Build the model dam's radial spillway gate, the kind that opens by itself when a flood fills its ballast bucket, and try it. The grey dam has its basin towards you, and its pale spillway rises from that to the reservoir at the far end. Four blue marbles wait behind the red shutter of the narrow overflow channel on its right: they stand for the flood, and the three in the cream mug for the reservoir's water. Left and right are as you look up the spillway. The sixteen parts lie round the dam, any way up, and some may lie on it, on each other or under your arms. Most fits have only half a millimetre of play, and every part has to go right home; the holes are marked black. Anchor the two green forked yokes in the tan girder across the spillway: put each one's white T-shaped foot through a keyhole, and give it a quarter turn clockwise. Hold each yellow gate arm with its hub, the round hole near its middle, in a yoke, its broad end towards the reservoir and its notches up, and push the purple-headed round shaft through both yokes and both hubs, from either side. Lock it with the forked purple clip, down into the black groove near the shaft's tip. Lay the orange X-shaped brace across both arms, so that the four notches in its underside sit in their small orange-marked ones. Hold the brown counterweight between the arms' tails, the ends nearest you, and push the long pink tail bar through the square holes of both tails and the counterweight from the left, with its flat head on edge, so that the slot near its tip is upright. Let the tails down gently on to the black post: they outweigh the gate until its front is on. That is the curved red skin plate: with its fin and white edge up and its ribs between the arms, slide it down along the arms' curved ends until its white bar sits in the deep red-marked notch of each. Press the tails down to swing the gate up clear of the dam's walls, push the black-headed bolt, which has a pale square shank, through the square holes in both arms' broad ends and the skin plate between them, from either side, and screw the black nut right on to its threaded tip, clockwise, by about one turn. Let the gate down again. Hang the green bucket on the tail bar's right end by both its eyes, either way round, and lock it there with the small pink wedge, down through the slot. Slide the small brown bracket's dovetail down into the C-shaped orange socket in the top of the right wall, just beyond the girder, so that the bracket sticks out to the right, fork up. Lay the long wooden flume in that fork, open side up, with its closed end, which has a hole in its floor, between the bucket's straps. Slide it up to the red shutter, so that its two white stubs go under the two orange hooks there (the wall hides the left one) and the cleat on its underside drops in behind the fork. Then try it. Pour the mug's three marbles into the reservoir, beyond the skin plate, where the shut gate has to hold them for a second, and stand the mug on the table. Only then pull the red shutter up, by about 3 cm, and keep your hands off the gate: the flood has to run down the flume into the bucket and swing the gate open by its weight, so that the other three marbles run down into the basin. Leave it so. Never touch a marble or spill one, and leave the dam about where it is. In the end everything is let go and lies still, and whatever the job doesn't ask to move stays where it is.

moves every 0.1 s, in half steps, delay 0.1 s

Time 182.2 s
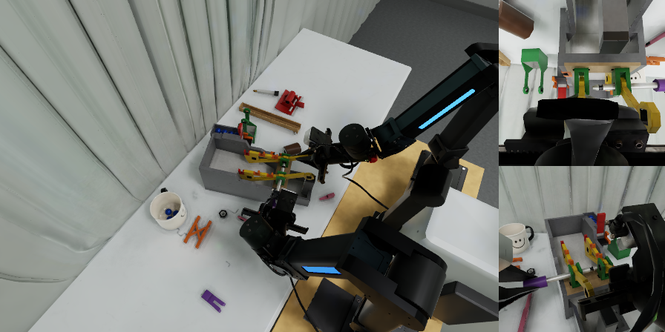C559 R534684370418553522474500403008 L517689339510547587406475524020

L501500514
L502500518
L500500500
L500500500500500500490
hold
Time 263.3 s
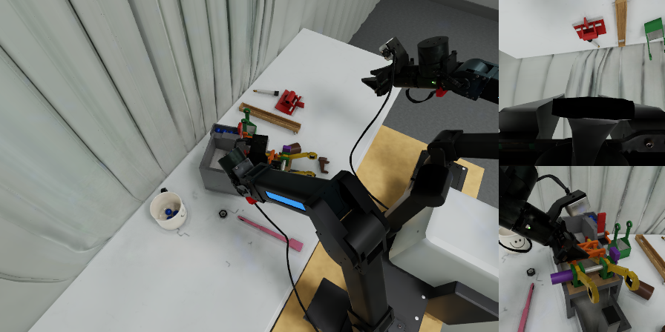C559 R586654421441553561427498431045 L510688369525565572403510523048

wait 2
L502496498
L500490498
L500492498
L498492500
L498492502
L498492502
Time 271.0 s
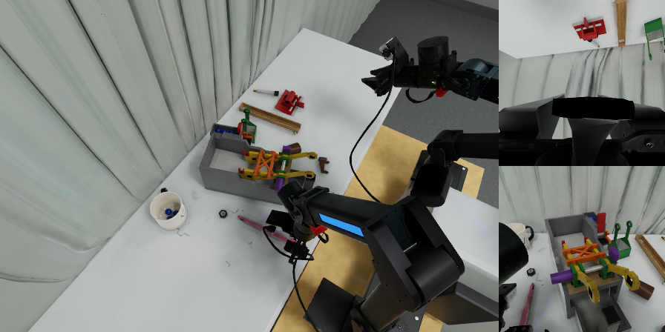C559 R586654421441553561427498431045 L535708314503600499454501411047

L494496499
L494496499
L494496499
L494496499
L494496499
L496496498
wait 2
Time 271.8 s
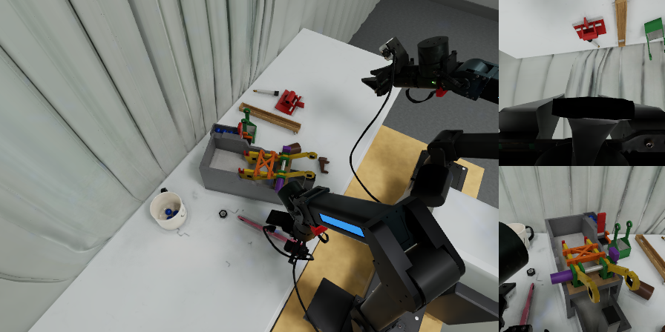C559 R586654421441553561427498431045 L535707314502600499454500411047

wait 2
L500508500
L500518500
L500532500
L500536502
L498534502
L498522502
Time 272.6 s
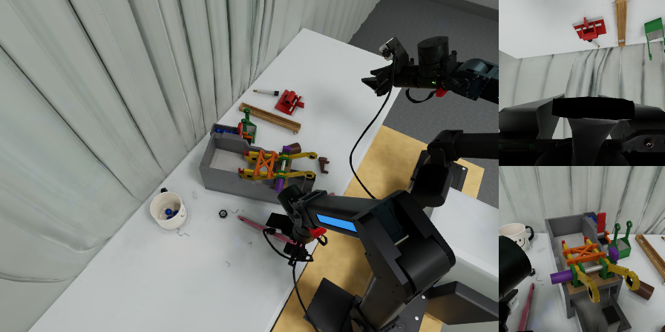C559 R586654421441553561427498431045 L535713314502600499454500411047

L500518502
L500518500
L500518500
L500518500
L500514500
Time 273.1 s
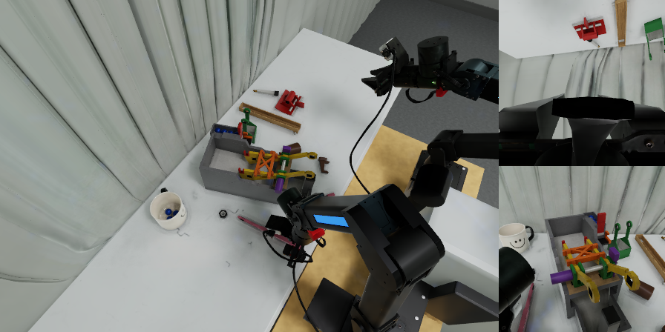C559 R586654421441553561427498431045 L535716314502600499454500411047

L500514498
L500514498
L502510498
L500506500
L500504500498500500460
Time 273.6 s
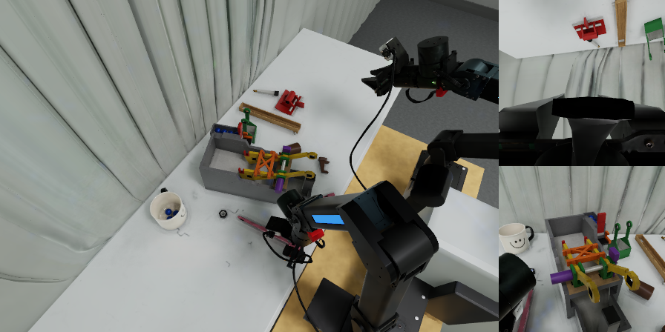C559 R586654421441553561427498431045 L535719314502600499454500411047

L502504498498500500460
L500502500500498500468
L500502500500500500475
L500502500500500500475
L500502500500500500475
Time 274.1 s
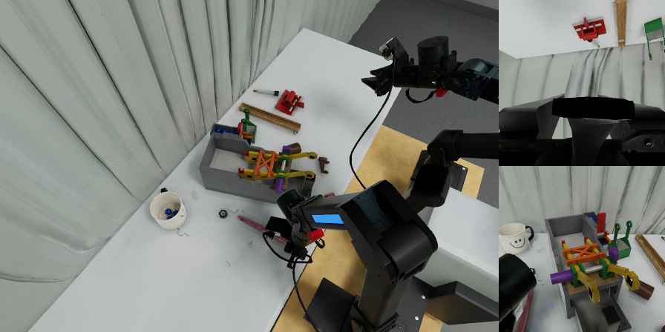C559 R586654421441553561427498431045 L535719314502600499455500411026

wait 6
R486496501504494500500 L500494500
R472490501510486497500 L500486500
R440476499522466496500 L498466502502502500490
R417464498532450495500 L495448507504504502490
R399458491542440494500 L480426518509516509490
R390456484548436496500 L468414523513526513490
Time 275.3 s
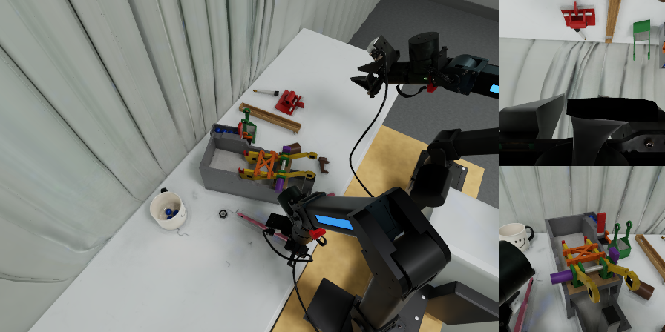C559 R574650421430549552445510417045 L534712315501600501453501412026

R392458478552436497500 L447408531518542524490
R393458474554436501500 L437406532521552532490
R397462467556438503495 L429408533520558542490
R400466461559440507495 L427412533516558547490
R405472454559442509500 L425410531513558551490
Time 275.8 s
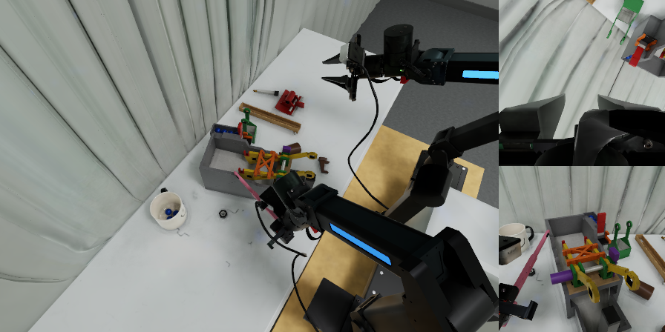C559 R551643416411535530487543411043 L523694320484597517429500430026

R409474452561444512500 L424404529511556555490
R415478446562446516500 L428402521507552560490
R418484441562448518500 L429402517504548562490
R424490435562450520500 L439416510499542558490
R430494432562450524500 L446432505495536555490
